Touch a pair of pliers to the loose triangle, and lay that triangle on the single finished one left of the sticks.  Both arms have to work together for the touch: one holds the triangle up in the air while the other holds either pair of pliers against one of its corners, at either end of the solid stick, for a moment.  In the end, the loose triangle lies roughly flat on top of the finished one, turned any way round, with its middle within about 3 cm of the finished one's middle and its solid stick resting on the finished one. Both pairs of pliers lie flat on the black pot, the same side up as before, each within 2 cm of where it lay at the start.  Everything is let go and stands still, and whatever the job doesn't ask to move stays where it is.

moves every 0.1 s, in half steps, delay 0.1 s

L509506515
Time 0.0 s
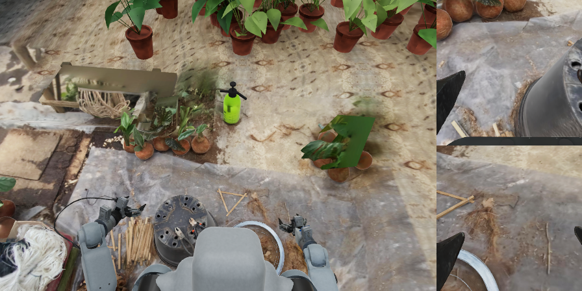C556 R587850372483557580598501521102e598784225 L393814380535559573592496460102e400790245

L520510530498502501500
L534516547
L537518557497502502500
L539520553e486502542
L538518554498502504500e486500542
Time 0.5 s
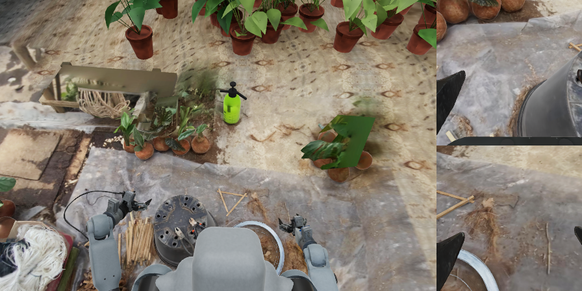C556 R587850372483557580598501521102e598784225 L399817389535560572591496460102e399792252

L538524554
L543520558497504502500
L528514539
L528514542
L531520551497502502500
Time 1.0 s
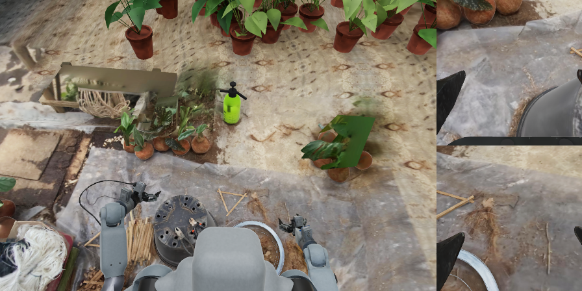C556 R587850372483557580598501521102e598784225 L407822402535563570591497458102e397793263

L543522558e496500559
L527514540e494496536
L528516534497502502500
L537520545495502503500
L547522554495504503500
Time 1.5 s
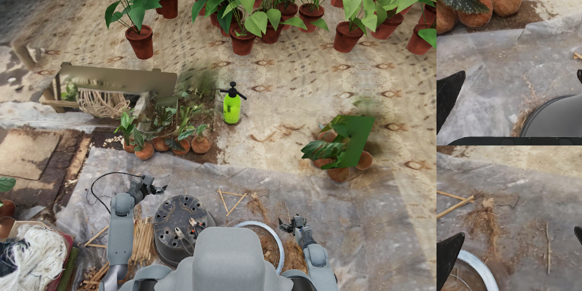C556 R587850372483557580598501521102e598784225 L416826413535564568590497457102e396793274

L527522533496502505500e485484537
L533522531497502502500
L540524539496502505500
L551524546495504503500
L534518529
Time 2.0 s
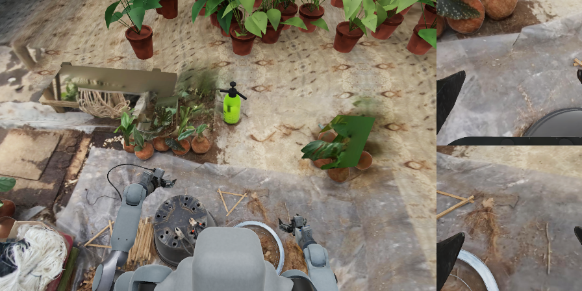C556 R587850372483557580598501521102e598784225 L426831424534567565589498455102e391787285

L534520526497502502500
L548526532496502505500
L561528535494504506500
L538518524495504503500
L535518519495504503500
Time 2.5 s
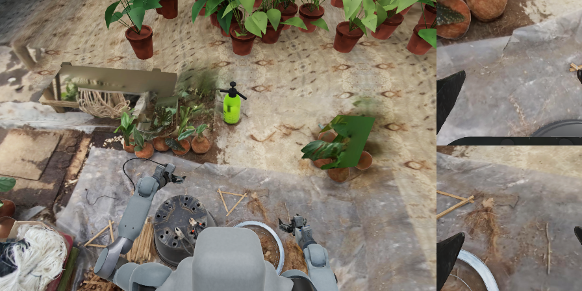C556 R587850372483557580598501521102e598784225 L438836431534570562588498453102e391784298

L549526522496502505500
L566530523494504506500
L545520512495504503500
L540518511496504505500
L552526508496504505500
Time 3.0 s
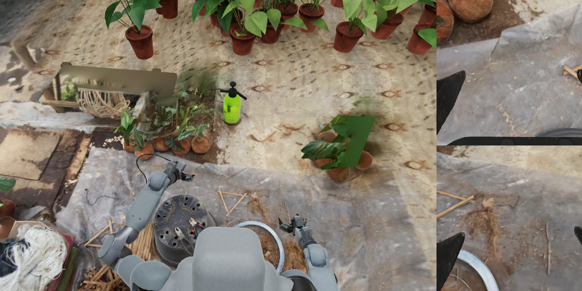C556 R587850372483557580598501521102e598784225 L449841436534574558587499451102e393780308

L572530507493506504500
L547520504495502503500e505476539
L539516502496502505500
L550524498494504506500
L571528494493506504500
